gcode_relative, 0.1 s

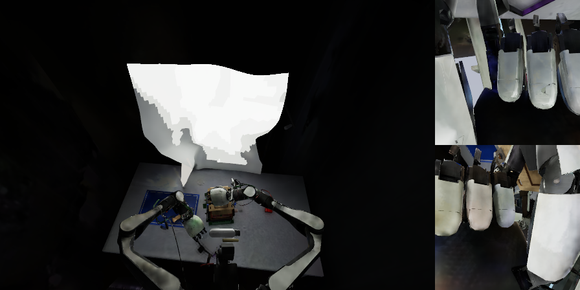R 441 -15 169, 2 0 -100, 6 -100 0, 14, tips 44 92 68, 46 51 73, 26 76 6, 41 75 -7, 54 72 -21. L 291 148 58, -33 43 -84, -71 -70 -8, 25, tips 45 -96 67, 45 -45 69, 25 -71 7, 30 -78 -18, 50 -69 -22. Camera -42 23 1209, 64 -3 -77, -3 -100 1

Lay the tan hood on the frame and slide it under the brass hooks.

T1 G91 G1 X0.1 Y0.0 Z-3.2 A0.0 B0.0 C0.0 S0.0
T2 G91 G1 X0.0 Y0.0 Z0.0 A0.0 B0.0 C0.0 S29.8
